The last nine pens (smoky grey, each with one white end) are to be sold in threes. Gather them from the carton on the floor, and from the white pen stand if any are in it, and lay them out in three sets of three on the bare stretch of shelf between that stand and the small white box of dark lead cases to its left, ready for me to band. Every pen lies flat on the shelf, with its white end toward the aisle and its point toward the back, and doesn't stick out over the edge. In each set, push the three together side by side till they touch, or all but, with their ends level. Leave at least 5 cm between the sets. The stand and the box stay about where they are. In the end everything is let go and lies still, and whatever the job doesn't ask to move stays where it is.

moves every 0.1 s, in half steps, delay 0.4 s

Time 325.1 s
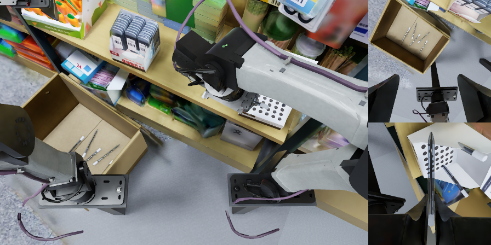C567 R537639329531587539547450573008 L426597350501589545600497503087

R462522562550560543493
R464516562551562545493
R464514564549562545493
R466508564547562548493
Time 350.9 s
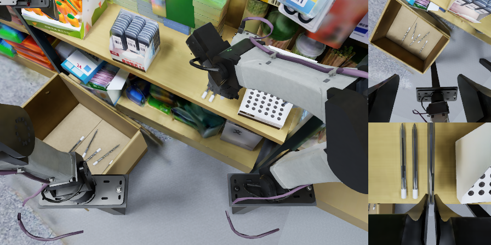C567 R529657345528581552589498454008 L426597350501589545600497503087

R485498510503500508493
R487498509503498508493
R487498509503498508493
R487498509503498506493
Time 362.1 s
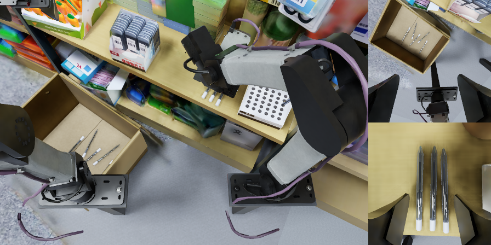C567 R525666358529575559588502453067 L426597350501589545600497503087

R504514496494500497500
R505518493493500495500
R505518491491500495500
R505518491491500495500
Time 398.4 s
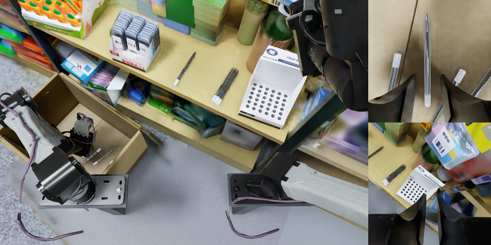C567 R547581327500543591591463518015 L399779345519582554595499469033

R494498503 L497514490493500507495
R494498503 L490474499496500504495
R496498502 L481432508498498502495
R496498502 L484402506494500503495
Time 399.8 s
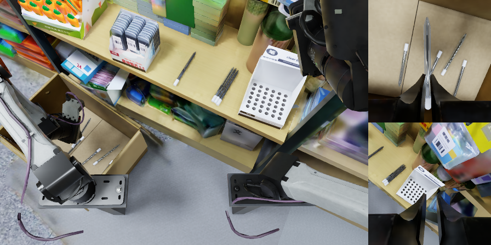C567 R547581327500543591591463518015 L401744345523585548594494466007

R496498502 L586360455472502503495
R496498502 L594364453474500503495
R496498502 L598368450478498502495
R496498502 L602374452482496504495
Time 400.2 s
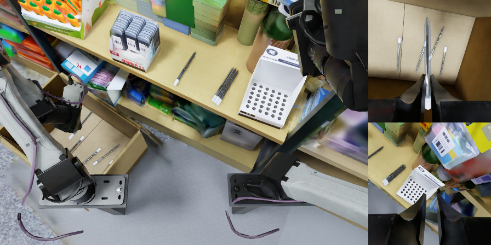C567 R547581327500543591591463518015 L411715343525590537591492459007

R496498502 L607382447484494504495
R496498502 L610384453490492503495
R496498502 L609386461496490502495
L612388473504486500495
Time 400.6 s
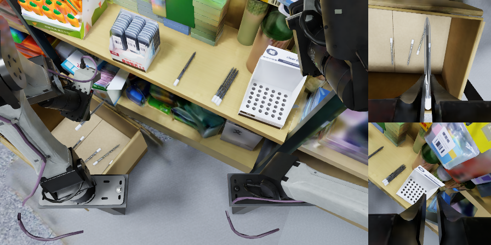C567 R547581327500542591591463518015 L426693342526591532588491453007

L613386487510484499495
L617396525518478498495
L619404561526474495495
L615420589529470493495
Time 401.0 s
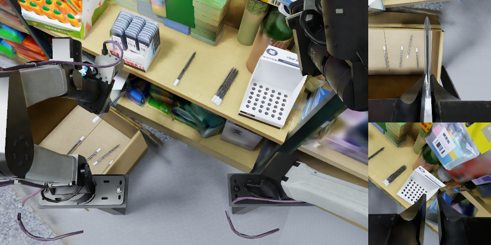C567 R547581327499542591591463518015 L447673339530589533585492447007

L613430611535470492495
L605444630539470492495
L600450639541472490495
L581466633537474490495
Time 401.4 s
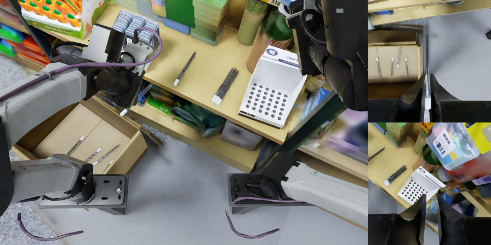C567 R547581327499542591591464518015 L469660340533587537583491445007

L568478622533478493495
L550482598530482495495
L538482581526486495495
L528474556522492496495
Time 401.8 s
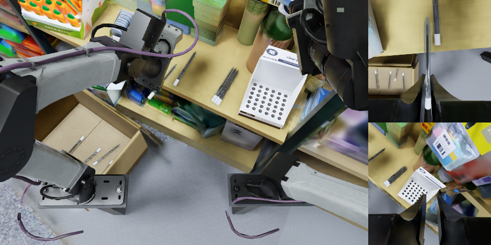C567 R547580328499542591592464518015 L483658351532584544586494449007

L522468538518494496495
L519462532518494496495
L517462532518494496495
L517462530518494496495
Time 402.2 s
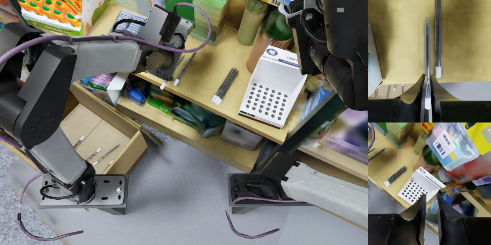C567 R547580328499542591592464518015 L490664362529582549588496453007

L517462530518494496495
L517462530518494496495
L517462530518494496495
L517462530518494496495
L515464529516494496495
L508472523512496497495
L503482514508496497495
L501488508506498499495
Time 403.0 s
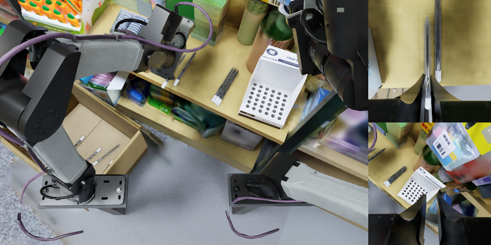C567 R547580328499542591592464518015 L491663364529581550588497453007

L499490506
L499490506
L498490504
L498490504
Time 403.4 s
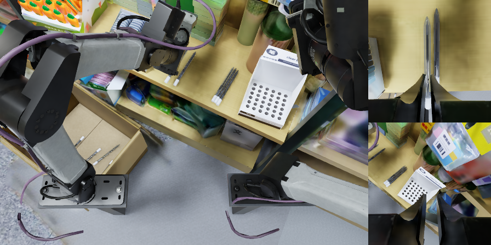C567 R547580328499542591592464518015 L493661366530579554589498454007

L498490504
L500490504
L500490504
L500490504
L500490504
L500490504
L500492502
L500492502
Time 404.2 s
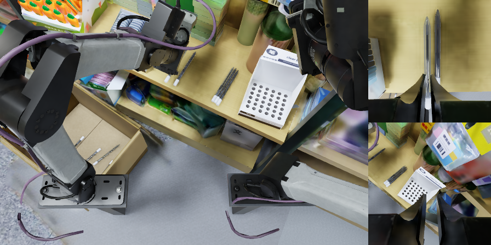C567 R547580328499542591592464518015 L493661367529578555589498455007

L502492502
L500492500
L500492500
L500492500
L500492500
L502492500
L502494500
L500494500
L500494500
L500494500
L500494500
L500494500
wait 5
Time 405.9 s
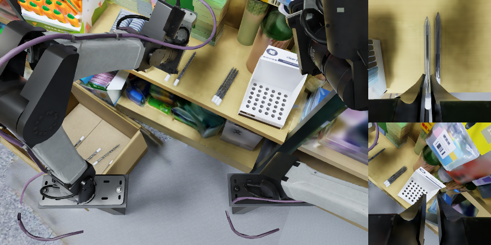C567 R547580328499542591592464518015 L493660367529578556589499455007

L501518508496498502495
L500532516492498505495
L502540522490496505495
L498554522489496507495
L495558513487496507495
L493554511489496507495
L493544511491496507495
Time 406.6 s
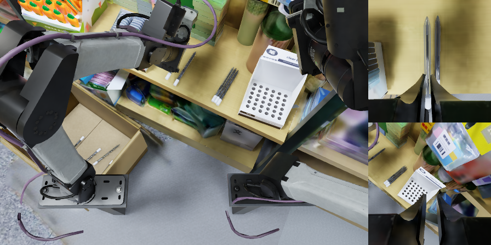C567 R547580328499542591592464518015 L494659368530577556589499455007

L493540509490496505495
L490540505490496505495
L490542503490498505495
L488542501490498505495
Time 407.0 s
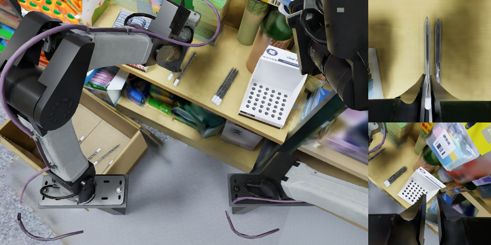C567 R547580328499542591592464518015 L495664370528580554589499455007

L490540501490498505495
L496534498492498505495
L502528496492500503495
L500526496494500503495
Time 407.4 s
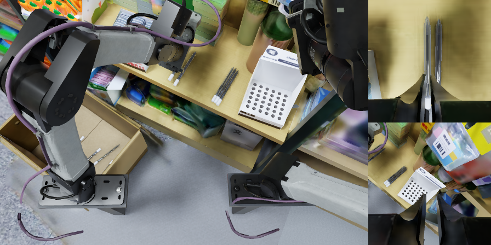C567 R547580328499542591592464518015 L495666371527580553589500455007

L498528498492500503495
L496528498492500503495
L496528498492500503495
L496528496492500503495
L496528496492500505495
L496528496492500503495
L496528496492500503495
L496530496492500503495
L496530496492500505495
L496528496492500503495
L496528496492500503495
L496530496492500505495
L494538499490498505495
L490548501489498507495
L490552501489498507495
L488550499489498507495
L492544499491498507495
L492540499490498505495
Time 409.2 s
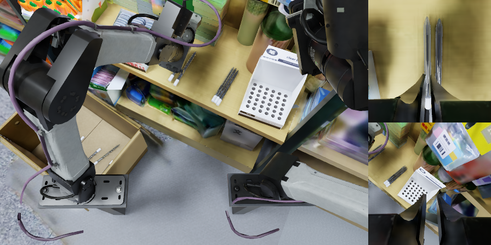C567 R547580328499542591592464518015 L495667371527581552589500455007

L492540499490498505495
L489538495490498505495
L493522493494500503495
L497506492498500502495
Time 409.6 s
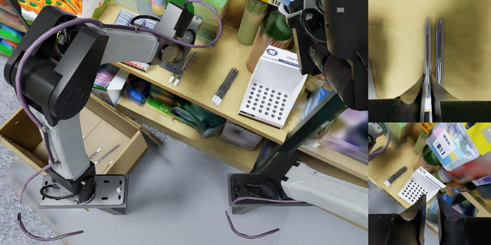C567 R547580328499542591592464518015 L495669371526582551589500455007

L497506492
L493508493
L495508492
L495508492
L495508492
L495508492
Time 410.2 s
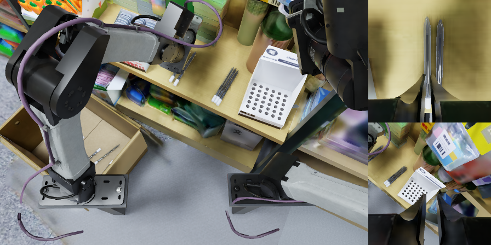C567 R547580328499542591592464518015 L495669372526582551589500455007

L495508492
L495508492
L495508492
L495508492
L495506492
L497506492
L497506494
L497506494
L493498487
L488490481500500500495
L488492481
